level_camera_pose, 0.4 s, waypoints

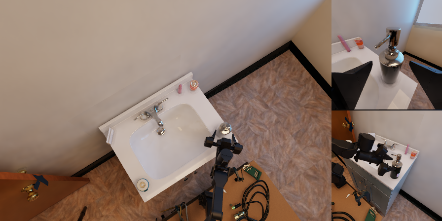R 303 1359 247, 22 36 91, 97 1 -24, 86. Camera 1475, 0 96 27, 100 0 0
R576840312522536591597501476086

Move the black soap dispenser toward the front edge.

R575836308522536591597500476086
